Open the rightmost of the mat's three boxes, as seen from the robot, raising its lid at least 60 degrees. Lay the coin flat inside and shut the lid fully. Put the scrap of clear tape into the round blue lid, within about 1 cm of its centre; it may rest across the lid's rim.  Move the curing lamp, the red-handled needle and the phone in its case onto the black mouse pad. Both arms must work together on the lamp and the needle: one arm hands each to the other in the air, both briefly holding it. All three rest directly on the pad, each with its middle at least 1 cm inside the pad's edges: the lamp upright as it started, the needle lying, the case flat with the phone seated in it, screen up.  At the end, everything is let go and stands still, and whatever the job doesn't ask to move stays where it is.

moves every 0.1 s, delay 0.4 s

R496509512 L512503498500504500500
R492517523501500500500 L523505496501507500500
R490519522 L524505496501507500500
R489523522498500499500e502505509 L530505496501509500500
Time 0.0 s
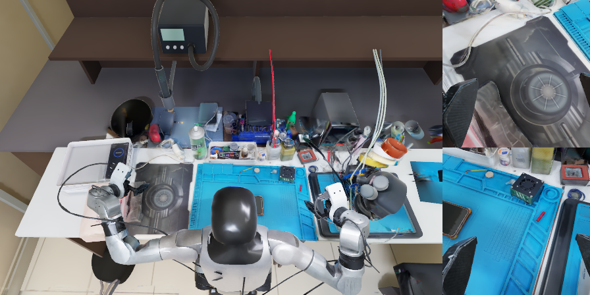C555 R575704344469559575594505535082e582701280 L419710365542561567586496450082e422701299

R490525525498503499500e502504507 L535506495501511501500e501502491
R485524530500502500500 L542508494502513500500e501503491
R488516521 L531503496502510500500
R489518521500504500500 L532501497503510499500
R490520524501508500500e502502508 L534505495502511500500
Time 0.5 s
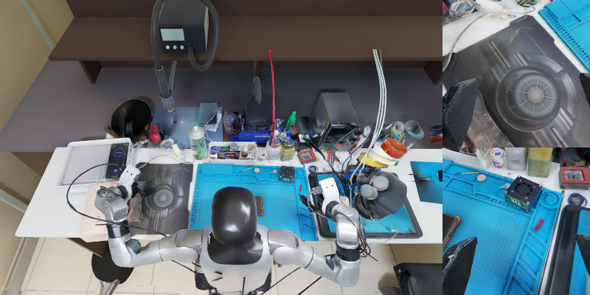C555 R573711353472559576595503532082e584705285 L428713363548561563581497442082e422703298

R487522528502509500500e502503512 L542509493501513500500
R489516520501507501500 L531507494501510499500
R489513519501507500500 L532507494500510499500
R490514519501510500500 L535508494501511499500
R489516522502511500500 L541510493501513500500
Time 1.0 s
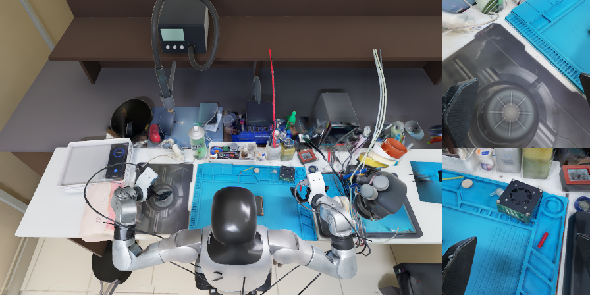C555 R570721364480559578597502523082e584707291 L443716361557560556571499429082e422705296

R490512515501508501500 L531508494500509499500
R491512513501508500500 L531509493499509499500
R492511514501510500500 L535509493500511499500
R491512517502512500500 L541511492500513500500
R493509512501508500500 L531508494500510500500
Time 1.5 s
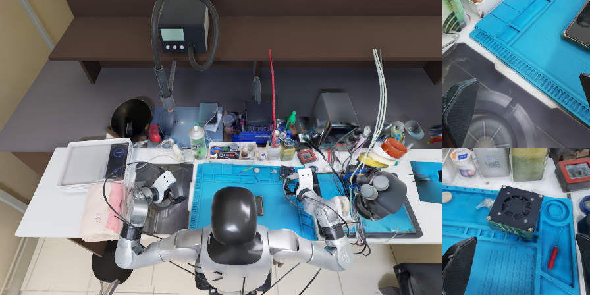C555 R567728373493558581600501508082e584710297 L459719359565560547558501418082e423708298

R496504506501504500500 L531509493499510499500
R499497503 L535509493499511499500
R498493503 L542510491500513499500e499484518
R497493503 L531509492499510499500e499485513
R497493504 L531509492498509498500
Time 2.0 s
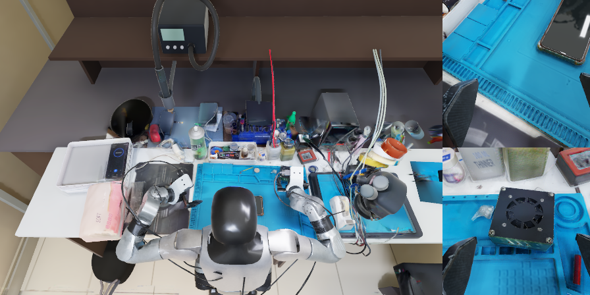C555 R564735378504559581600502494082e583715303 L473722357571560537545503411082e422708303

R497492504503499499500 L535508494500510498500
R498494502 L541512491499512499500
R498496501 L530514490496509499500
R499498501 L528517488494509501500
L528516491496509502500
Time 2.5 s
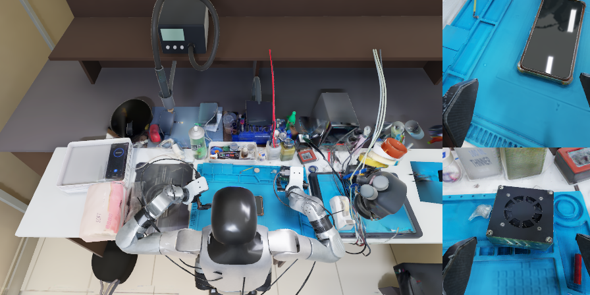C555 R564735378505559581600502492082e582715304 L488725356576559527529506405082e423703311

L530512493498510502500
L523513494498507503500
L514509497499504502500
L512507498500504501500
L512504500501504501500
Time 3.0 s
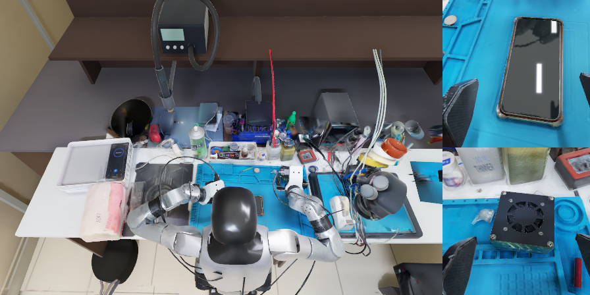C555 R564734379505557582600501493082e582715304 L503728352581558513512506401082e428707325

L513502500501504500500
L510502500
L509502500501502500500
Re498505501 L509500500502503500500
Re497505502 L508500500502503500500
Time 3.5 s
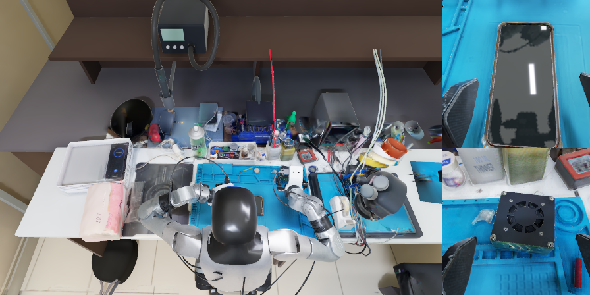C555 R563734379505557582600501493082e582715304 L510732350580559506504504400082e433711333

L508500500501503500500
R502498500 L507500500
L505499500
L503498500
L503497500
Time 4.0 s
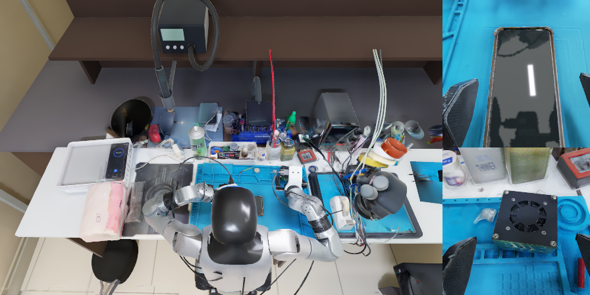C555 R563734379505557582600501493082e582716305 L514733350580560504502504400082e436713335

L503497500
L503497500
L501498500
hold
hold
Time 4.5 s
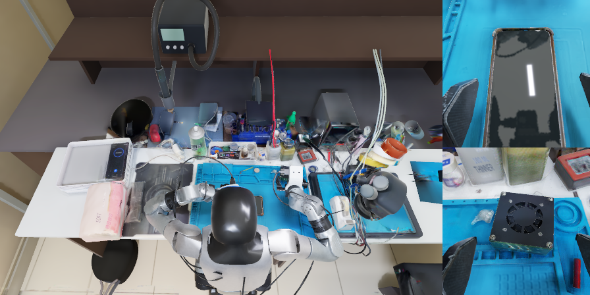C555 R564734379506557582600500493082e582716305 L515733350580560503501504400082e437713336

hold
R501509505 L503509498505500500500
R501518510501501500500 L505517496510501500500
R502523514 L504521496510501500500
R502522514 L502519498507501499500
R502514509 L501515500504500499500
R500507503 L501512500
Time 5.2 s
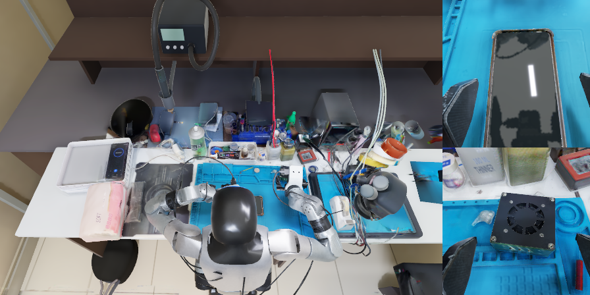C555 R563735380505557582600502493082e581717305 L515735350580560504500507400082e438714336

R499502501500500499467 L501507503
R499501501500500500467 L501504505
R499501500500500500481 L501502507
R499501500500500500486 L501500507499501500500
R499501500500500499486 L500501506495501500500
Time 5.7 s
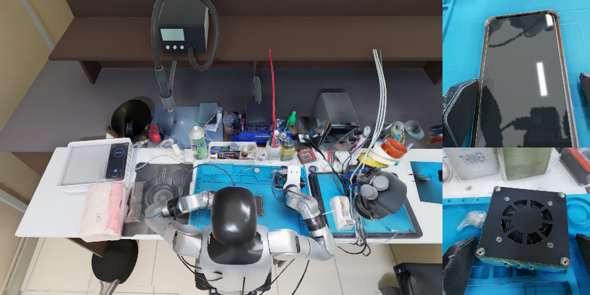C555 R564741383507557582600501491076e579721306 L516742350580559509500515401082e437718333

R499501500500500499486 L500503506492500500500
R494488495500495499490 L500504505490499500500
R489476490499491500490 L500504505489499500500
R479476491500484501490 L499502505493499500500
R473484495501480502490 L499501504497498500500
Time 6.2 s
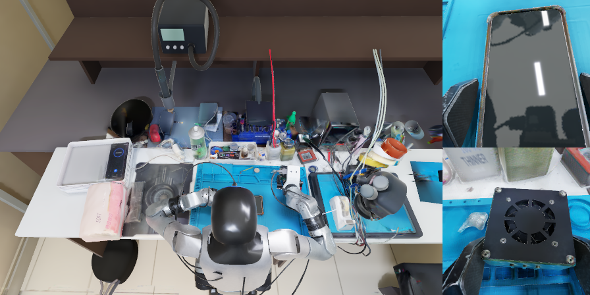C555 R564741384507556582600501491064e579721307 L516743352580560505498511401082e438718334

R470492497501477502490 L499500503500498500484
R471493498501477500490 L498500503500498501484
R473493499501478499490 L498500503500499501486
R471494499501477500490 L498501503501499501486
R472496498500477500490 L490489504501495500486
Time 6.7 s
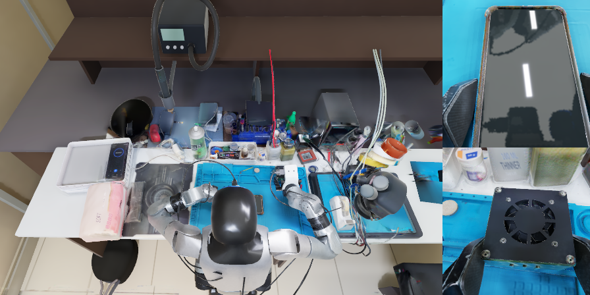C555 R557736381490557581599501511064e582716307 L517744352580559498498499400082e439718335

R473496498500477500490 L481477505501491499490
R474496499500477500490 L473477503501487496490
R473497498500477500490 L471482500501485493490
R474496499501478500490 L469487503503482492490
R474497498501478500490 L471484506505482491490
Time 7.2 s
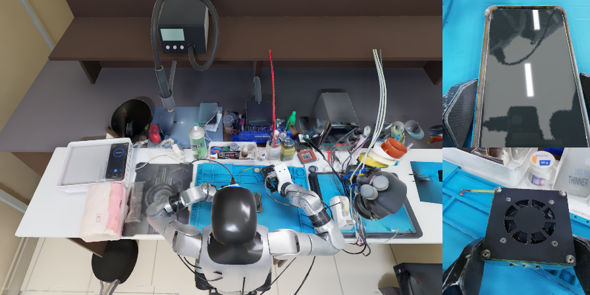C555 R543733380462557573589501546064e583713310 L514743355579561503504500400082e437717333

R474497499501478500490 L471483507506482491490e479471458
R474497499500478500490 L470482509506482492490e484463459
R474497498500478500490 L470482508506483492490
R475497498500479501490 L471480508507483491490
R483498499500485501490 L480480510508488493490
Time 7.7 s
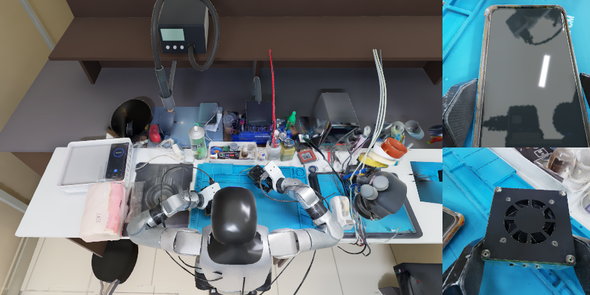C555 R531732378439557555567501574064e582710316 L496741356576559527534499406081e426711317

R485498499500487501490 L478477513510490495490
R484496499500486500490 L472483509508490497490
R482494500501485501490 L464492502503488499490
R484495500501486501490 L463494499502490501490
R484496500501486501490 L463496496501491502490
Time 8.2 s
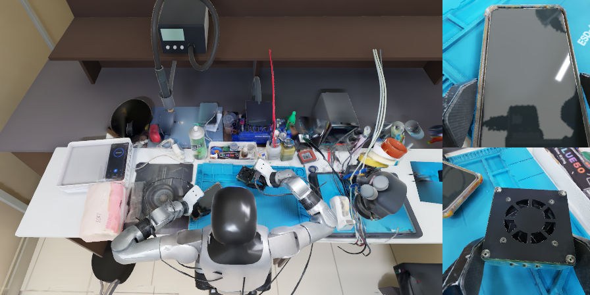C555 R520731377425557533542502591064e579709324 L481739357569554548559497419081e422699299

R483495500501485500490 L461499494500491502490
R488496500501490500490 L475498496500495501490
R489496500501490501490 L475500494499497502490
R487495500501489501490 L473501491498498502490
R485493501501488501490 L468502490498496503490
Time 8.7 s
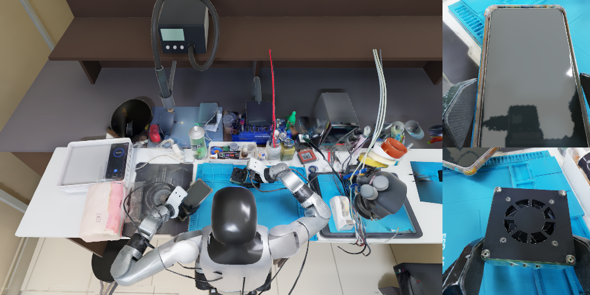C555 R512731376419557516521502598064e575708331 L464737357559553562573499432081e424702285

R488494501501490501490 L473501491499497502490
R493495501501494501490 L480500493499498501490
R496494501502497501490 L484500494
R498494502 L487500494499499501490
R498493502 L489500495
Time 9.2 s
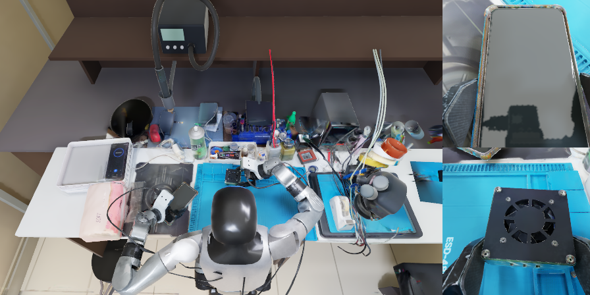C555 R507730375418557502504503600064e571708336 L450738354551557564579500438081e427702278

R498492502 L491500495499500501490
R498492502 L493500496
R498494501 L494500495
R499496501 L494500496500500500490
R499497501 L494500496499499501490
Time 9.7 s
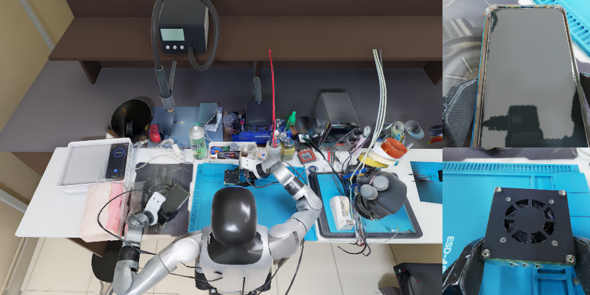C555 R506731375418557499500502600064e570708337 L443739352548559565580500441081e428702276

R499498501 L496500496
L498499496
L499499497
L500500497
L500500497
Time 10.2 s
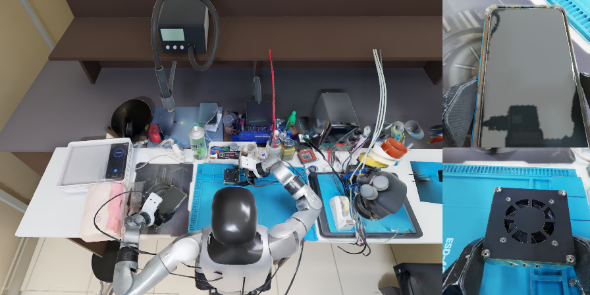C555 R506730375418557499500501600064e569707338 L440739351547560565581501442081e428701276

L501500497
L501500497
hold
hold
hold
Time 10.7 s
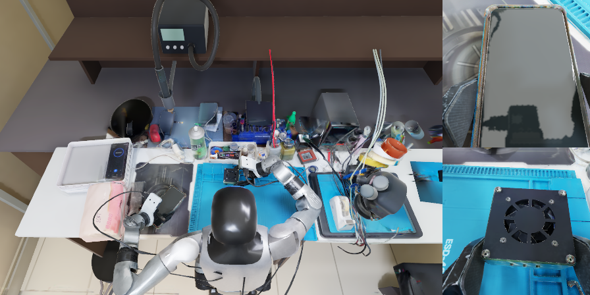C555 R505729375418557499500501600064e569707338 L440739351546560565581501442081e429701276

hold
hold
L501506501
L501513502500501499490
L500517501
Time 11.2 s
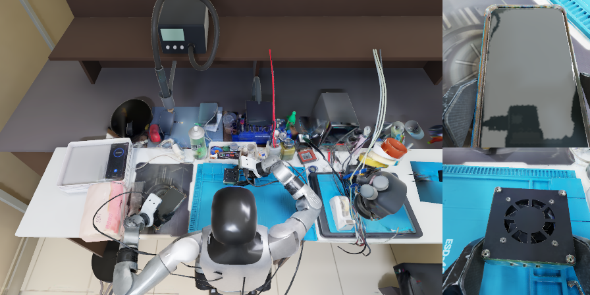C555 R505729376417557499500501600064e569707338 L440739350546560565581500442081e429701275

L499515501
L500509500
L501504500
L501502500500501501514
hold
hold
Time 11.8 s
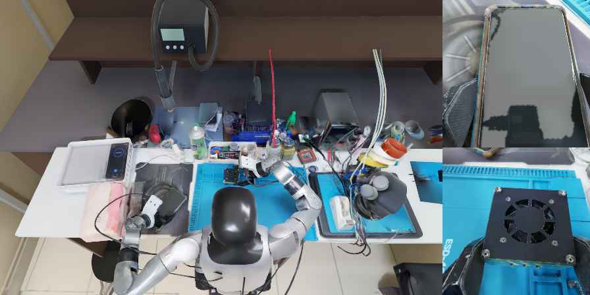C555 R505729376417557499500501600064e569707338 L440744350548560564581499441081e428703276

L500502500
L500502500
L503491502
L505480504500501499500
L517475513503504497500
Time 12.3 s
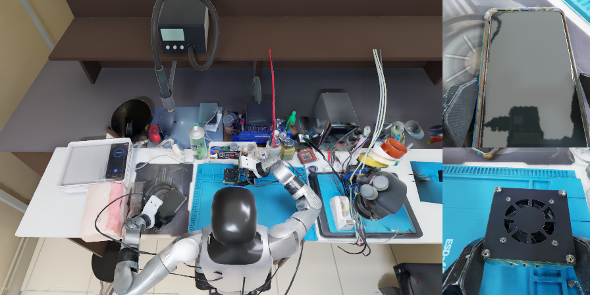C555 R505729376417557499500501600064e569707338 L440744351548560564580500440082e428703276

L526481520504507495500
L530486523504508494500
L530489522503508494500
L530490521502507494500
L531491522502507494500
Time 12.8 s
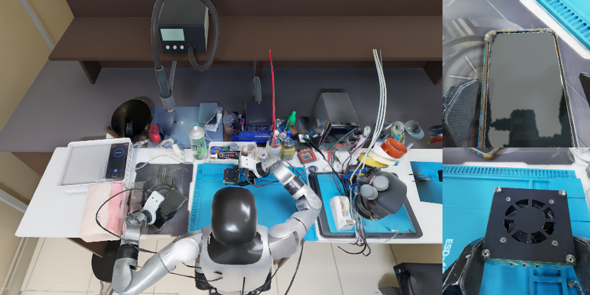C555 R505729376417557499500501600064e569707338 L444738354551558563578500437082e427701279

L520495515501504495500
L520495514501506496500
L525492517502509496500
L530490520502511496500
L529494517500513496500
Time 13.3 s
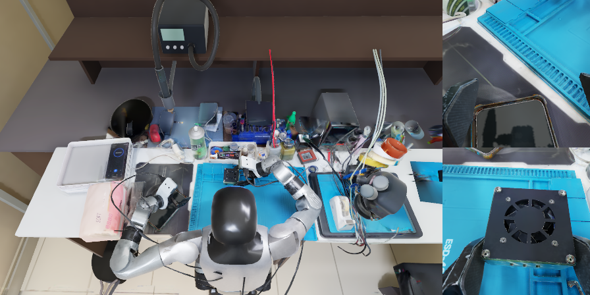C555 R505729376417557499500501600064e569707338 L458732364563550559568500427082e423700292

L529497513499516497500
L525503507496518500500e504522533
L523515501492519503500
L519517499493519507500
L518510501496519507500
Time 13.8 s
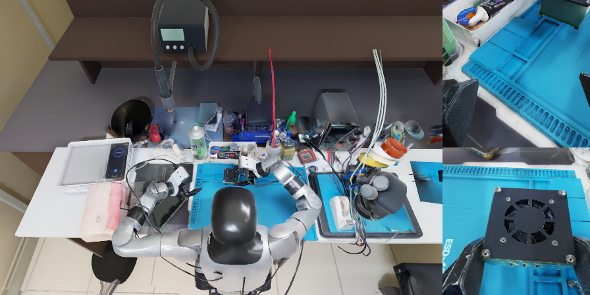C555 R505729376417556499500501600064e569707338 L472726373576543548552503415082e422696307

L518505502497520507500
L519503503498520507500
L525503502498520506500
L530504502499519506500
L534505501499513505500
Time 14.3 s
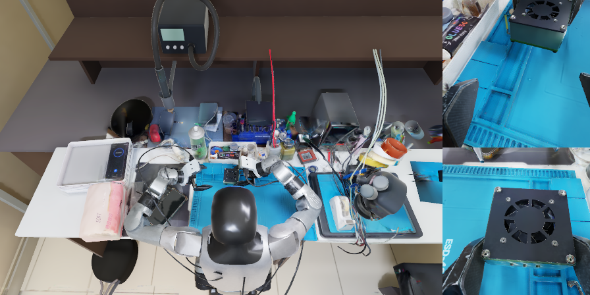C555 R505729376417556499500501600064e569707338 L484726375587546520522501403082e426706322

L536506500500507504500
L523503500500503502500
L510499501
L502495503
L502494503
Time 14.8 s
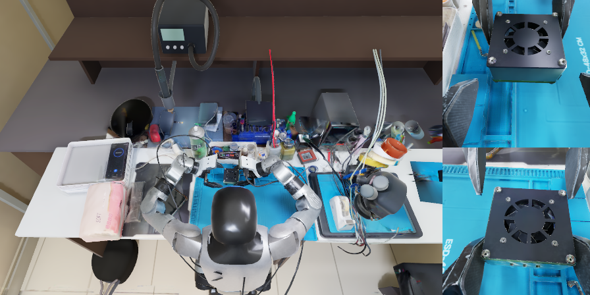C555 R505729376417556499500501600064e569707338 L498728375585552494494498400082e436709337

L502494503
L502493503503500500468
L501495502502500500468
L501497501501500500482
L501497500501500499489
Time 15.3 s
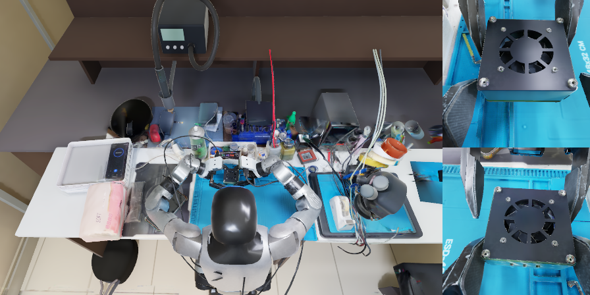C555 R505729376417556499500501600064e569707338 L502730375584553492492497400082e438710339

L501497500501500499489
L501498500501500499489
L501498500
L501498500
hold
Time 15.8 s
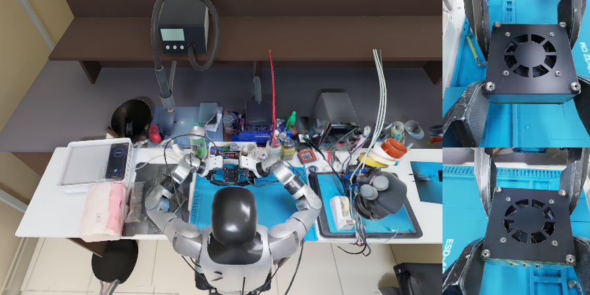C555 R505729375417556499500501600064e569707338 L502729375584553493493498400062e438709339

hold
R501501500499500500519
R501501500499500500519
R500500499499500500513
L499502500
L499502500
L499502500
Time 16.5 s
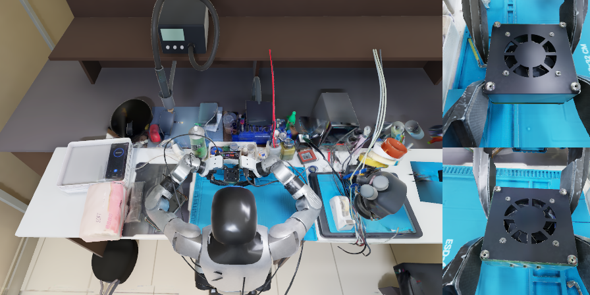C555 R505729376417556500500501600074e569707338 L503728375585552494493500400062e438709339

L499502500
R515499500 L487504503499496501490
R530498499 L475505505499491501490
R530497500 L476503505500491500490
R526498500500506501460 L475500505502490499490
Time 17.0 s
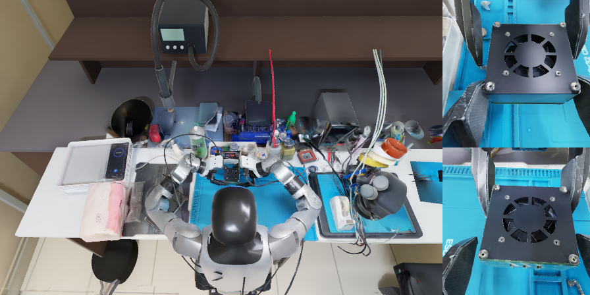C555 R506729376417556499500501600081e570707337 L503728375585552494493500400062e438709339

R525500499500511501460 L470501507502487498490
R524501498500513500460 L468501508501487499490
R519500498500514500466 L469499508502487498490
R517500499500515500479 L466500509502486498490e489501480
R516501499499514500492 L466501509502486499490e490502481
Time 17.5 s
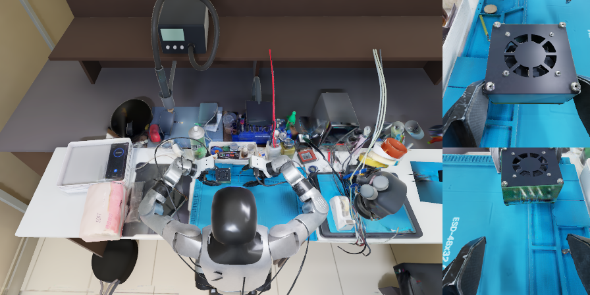C555 R516729375418557502504502600057e574706333 L492731377584554504506498400062e433709333

R516501499500515500500 L465499511503486499490
R518502499499516500500 L461500512503485501490
R516501499500515500500e507501481 L464501510502486500490
R516500499500515500500e506502482 L464500510502486499490
R518501500500517500500 L462501510502485500490
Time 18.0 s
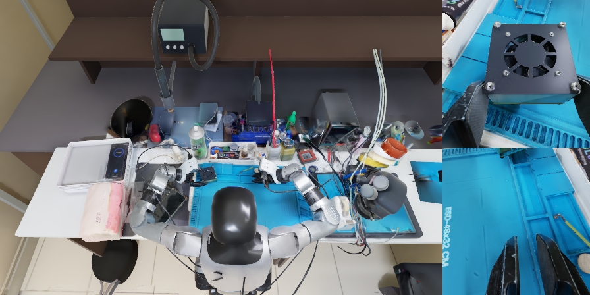C555 R525730374420558519525503597014e581705323 L477734379582553521527497404062e428709324

R518501500500515499500 L463501510502485500490
R520501499500517499500 L464500510502486500490
R524502498500520499500 L462501510502485500490
R526502498499522499500 L472500507501489501490
R526500499500522499500 L485498503501495501490
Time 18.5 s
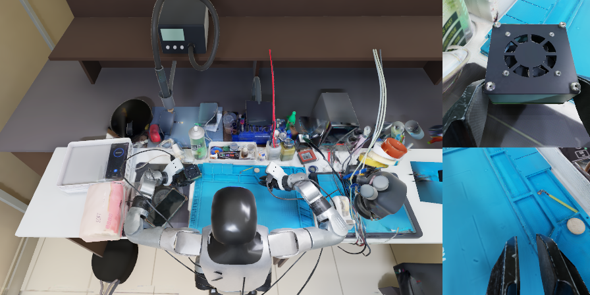C555 R532732373427558536547504588014e584704315 L461736383575554539548498412062e425708318

R527501499500523499500 L495497501
R528502498500523498500 L496497501
R527502498500523498500 L497498500
R527503497499522498500 L497498500
R528504497499522499500 L498498500
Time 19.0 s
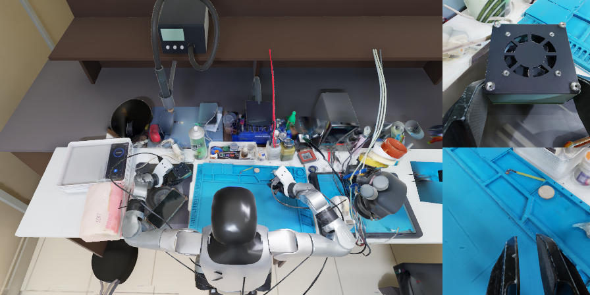C555 R543734372442560555571505570014e586703305 L451737385568553550560498420062e424707316

R529505496499523499500
R529506495498523499500
R528506494498523498500
R528506494497523498500
R528508493497523499500
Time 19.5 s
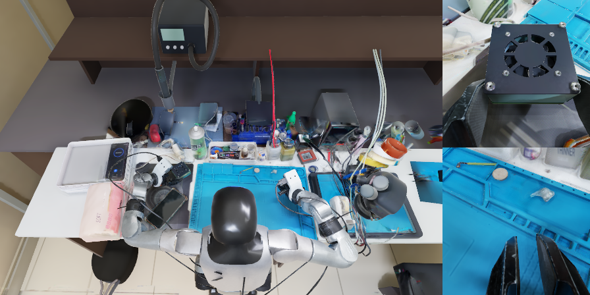C555 R554735371465561571591504542014e586704297 L450737386568553551560499420062e424707315

R527508493497521499500e496509494
R524508493497518499500
R520507494497515498500
R513506495498510498500
R511505495498508499500
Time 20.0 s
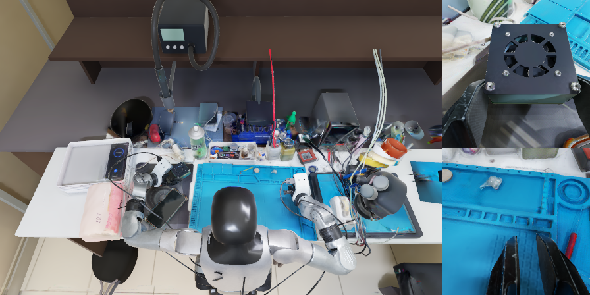C555 R566736370491562578600503508014e585708293 L450737386568553551560499420062e424707315

R510506495498507500500
R511506495497508500500
R512507495497508499500
R511507495497508499500
R510507495498508499500
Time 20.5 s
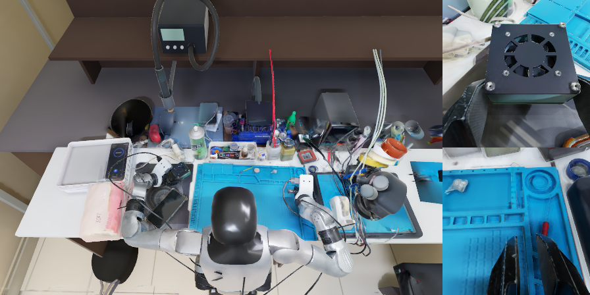C555 R572737369506563578600502491014e584710292 L450737386568553551560499420062e424707315

R509507495498507500500
R506506496498504500500
R504505496497502499500
R503506496497501499500
R503506496
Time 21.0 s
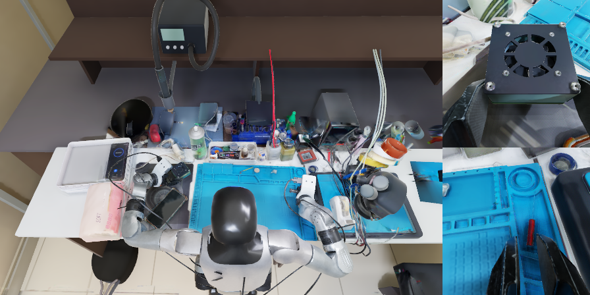C555 R575737368514563576598502481014e583711292 L450737386568553551560499420062e424706315

R503506496
R504505496
R503505497
R502503498
R500502499
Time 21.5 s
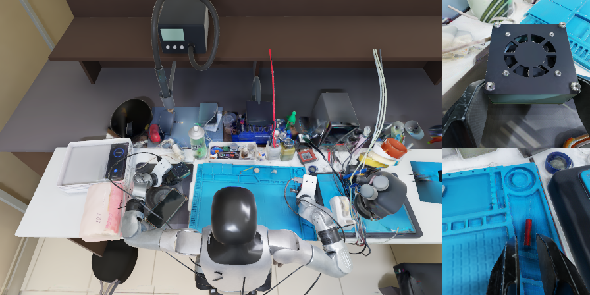C555 R576738368515563576598502479014e583711292 L450737386568553551560499420062e424706315

hold
hold
hold
hold
R503507504500499500500 L500509500
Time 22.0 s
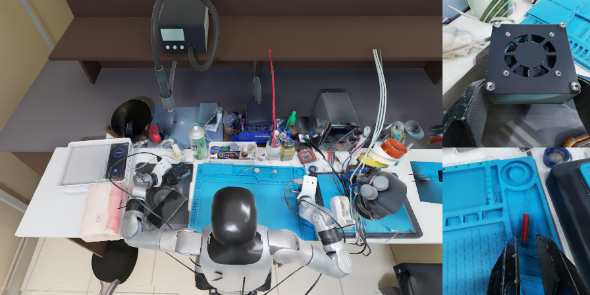C555 R576739367516565575598502478014e583711292 L450737386568553551560499420062e424707315

R505514509501498500500 L499518499
R506516509 L498521499
R504515506 L498519499
R502509503 L499511500
R500503503 L500507499
R499502501 L501505499499500500521
L501505499499500500521
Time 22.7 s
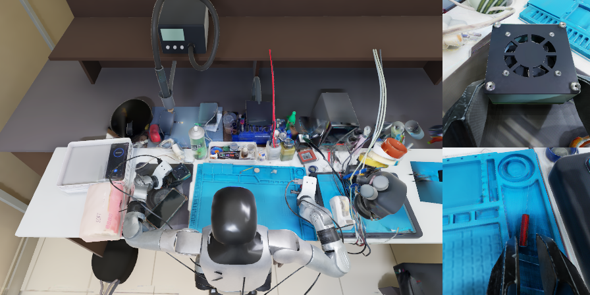C555 R577744369514565575598502480014e583713292 L449741385568553551560499420062e424709315

L500505499499500500514
L500505498
L500504498
L501502499
hold
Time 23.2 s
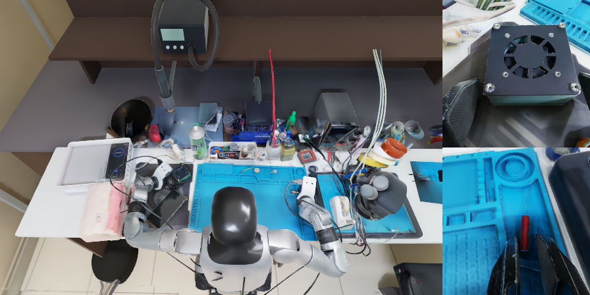C555 R578745370515564575598501480014e582714293 L449742386568552551560500420081e425710316

R499501499499499500486 L497486497
R499501499499499500486 L493471494
R499501499499499500495 L494473495
R499501499499499500495 L511476493501502498460
R500501499499499500495 L523477489500505499460
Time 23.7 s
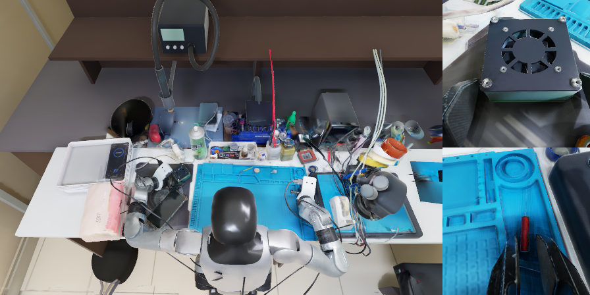C555 R578745370515564576598501480010e582714293 L449743385568553551560499420081e425710315

L525478489501505500460
L532483493501509499460
L537490495501513499460
L531495497500512500460
R494490499500497500495 L530502494499513502490
